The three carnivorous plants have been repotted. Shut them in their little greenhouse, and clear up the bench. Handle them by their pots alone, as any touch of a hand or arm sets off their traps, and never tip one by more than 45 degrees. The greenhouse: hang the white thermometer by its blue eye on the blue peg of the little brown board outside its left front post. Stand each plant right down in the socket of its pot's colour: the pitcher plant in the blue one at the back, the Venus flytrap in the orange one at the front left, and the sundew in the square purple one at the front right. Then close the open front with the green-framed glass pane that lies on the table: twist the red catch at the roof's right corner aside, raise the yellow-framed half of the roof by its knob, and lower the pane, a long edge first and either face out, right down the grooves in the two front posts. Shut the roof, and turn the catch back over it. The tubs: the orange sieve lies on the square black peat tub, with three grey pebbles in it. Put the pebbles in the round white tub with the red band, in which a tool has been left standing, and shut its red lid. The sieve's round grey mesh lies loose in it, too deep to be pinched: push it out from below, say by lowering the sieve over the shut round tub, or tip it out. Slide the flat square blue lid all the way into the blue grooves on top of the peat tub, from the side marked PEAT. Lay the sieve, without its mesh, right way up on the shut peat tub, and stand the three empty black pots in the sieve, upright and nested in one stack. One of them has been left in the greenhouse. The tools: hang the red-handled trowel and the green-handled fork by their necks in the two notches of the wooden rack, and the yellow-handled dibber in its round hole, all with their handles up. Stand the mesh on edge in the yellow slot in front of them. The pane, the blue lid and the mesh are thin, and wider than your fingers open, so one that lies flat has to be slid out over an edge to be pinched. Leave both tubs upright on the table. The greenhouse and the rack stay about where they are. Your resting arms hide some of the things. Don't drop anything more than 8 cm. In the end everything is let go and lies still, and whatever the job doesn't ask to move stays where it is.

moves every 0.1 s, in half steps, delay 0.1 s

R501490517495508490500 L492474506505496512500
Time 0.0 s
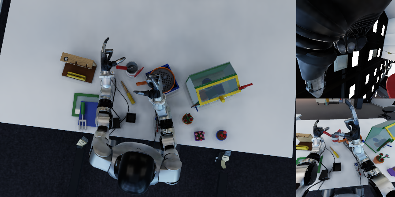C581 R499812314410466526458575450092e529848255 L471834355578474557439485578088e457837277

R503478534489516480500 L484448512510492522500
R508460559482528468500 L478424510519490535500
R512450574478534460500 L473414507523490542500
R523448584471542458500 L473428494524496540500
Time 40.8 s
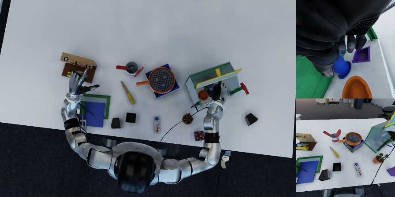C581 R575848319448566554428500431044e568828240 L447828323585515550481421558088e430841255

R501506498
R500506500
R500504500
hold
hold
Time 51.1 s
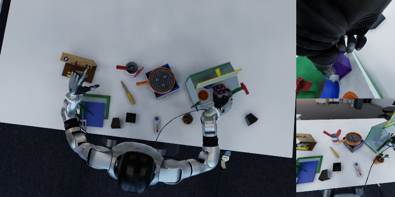C581 R586848311482557580402493483040e568831238 L447828323585515550481421558088e430841255

R498488506
R499492504
R499496502
hold
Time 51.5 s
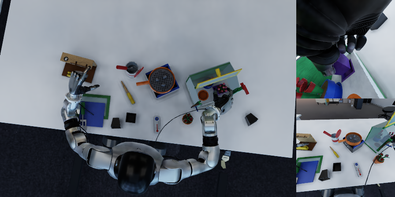C581 R586847311483556581402494484040e568831238 L447828323585515550481421558088e430841255

hold
R496506501
R493512502499498502490
R495516503
R499518502
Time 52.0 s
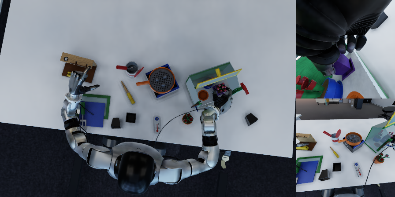C581 R585847312482555581402494483040e568831238 L447828323585515550481421558088e430841255

R502520501
R504518499
R504514499
R505510497
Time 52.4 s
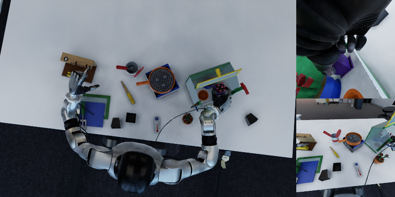C581 R585849312482555581402494482040e567832238 L447828323585515550481421558088e430841255

R501510496
R501510498
R501510496
R501510496
R499508498
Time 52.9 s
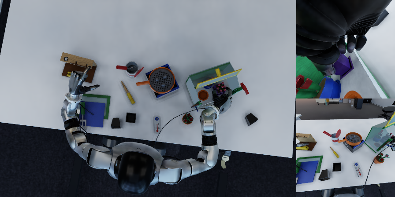C581 R586849312482555582402494482040e567832238 L447828323585515550481421558088e430841255

R499508498
R499500496
R497490495
R497480497
R499470498
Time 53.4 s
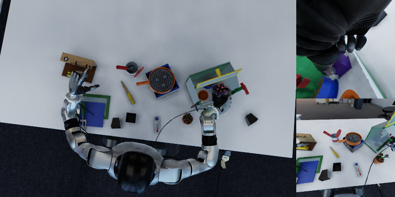C581 R585850312482557580402493483040e567832238 L447828323585515550481421558088e430841255

R500476500
R499482502
R501484502
R501486502
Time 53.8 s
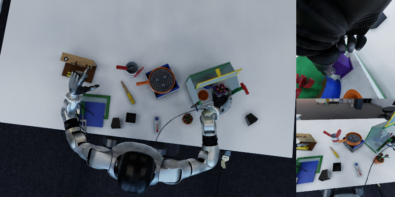C581 R585848311482558580402493483040e568831238 L447828323585515550481421558088e430841255

R501486502
R501486502
R499488502
R499492502
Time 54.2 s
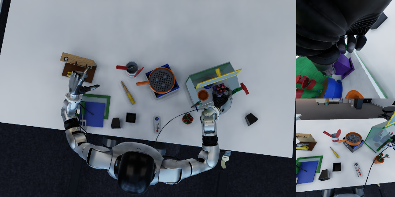C581 R585847311482557580402493482040e568831238 L447828323585515550481421558088e430841255

hold
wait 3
R499508498
R497516495500502500490
R499518496
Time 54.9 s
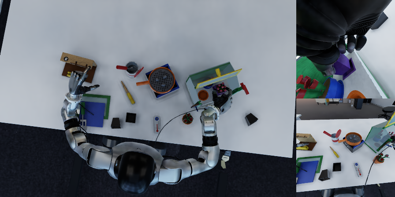C581 R585847311482556581402493483040e568831238 L447828323585515550481421558088e430841255

R498516499
R501514502
R501518502
R502516501
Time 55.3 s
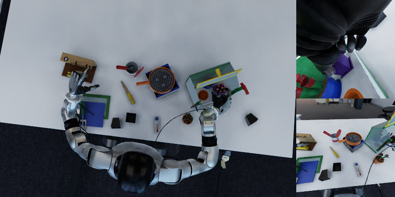C581 R585849311482555581402493483040e568832238 L447828323585515550481421558088e430841255

R502512499
R501512498
R501512498
R501510498
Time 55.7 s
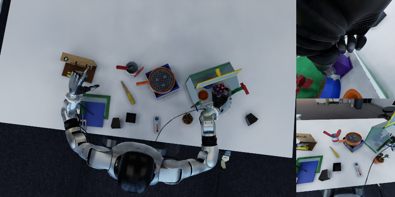C581 R585849312482555582402494483040e567832238 L447828323585515550481421558088e430841255

R499510498
R499510498
R498508499
R498506499
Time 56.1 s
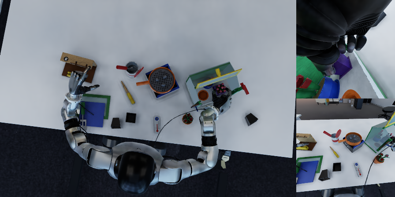C581 R585850312483555582402494483040e567832238 L447828323585515550481421558088e430841255

R498506499
R498504499
R498504499
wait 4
R498494499
R500484500
R500476500
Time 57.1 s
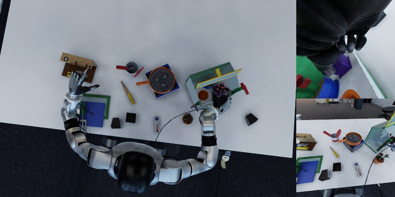C581 R585850312483556581402494484040e567832238 L447828323585515550481421558088e430841255

R500472500
R501472502
R503476503506500500490
R505478504507500498490
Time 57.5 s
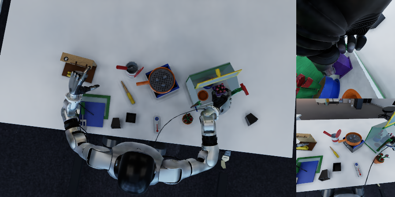C581 R585849311482558579402492483040e568831239 L447828323585515550481421558088e430841255

R505478506507500498490
R505480504507502498490
R505480504507502498490
R503482503507502498490
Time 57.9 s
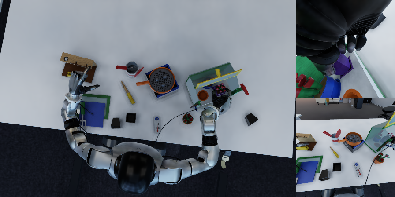C581 R585848311482558579402492483040e568831239 L447828323585515550481421558088e430841255

R501488504
R501492502
R501496502
hold
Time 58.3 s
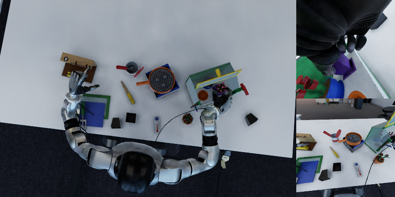C581 R585847312482556581402493483040e568831239 L447828323585515550481421558088e430841255

hold
hold
hold
R501510498
R499518496498502499490
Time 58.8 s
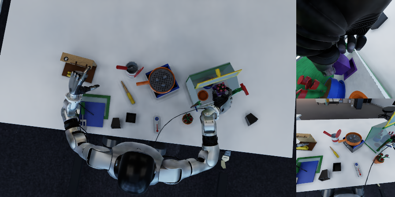C581 R585846312482556581402493483040e568831239 L447828323585515550481421558088e430841255

R501520498
R502518501
R503516503
R501516504
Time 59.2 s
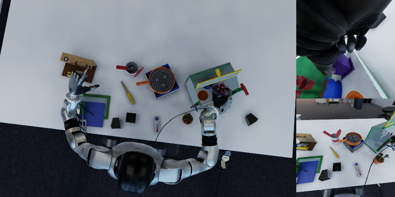C581 R586848312483556581401493484040e567832239 L447828323585515550481421558088e430841255

R499514502
R499508502
R500504500
R500504500
